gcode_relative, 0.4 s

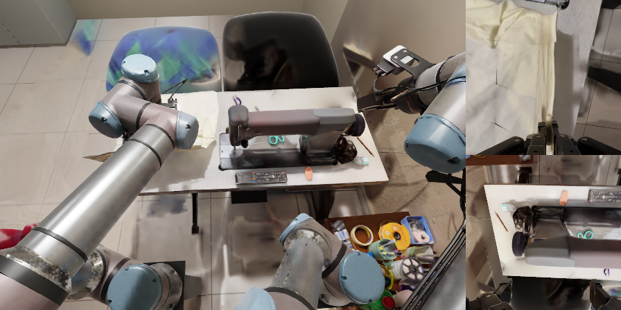R 371 -336 425, 49 -2 -87, 0 100 -2, 88. L 436 282 205, -2 18 -98, -99 -14 0, 9. Camera 2 41 889, 48 -3 -88, -5 -100 0

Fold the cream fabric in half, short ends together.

T1 G91 G1 X0.0 Y0.0 Z0.0 A0.0 B0.0 C0.0 S87.6
T2 G91 G1 X39.9 Y-0.3 Z18.3 A0.8 B0.2 C-2.5 S0.0
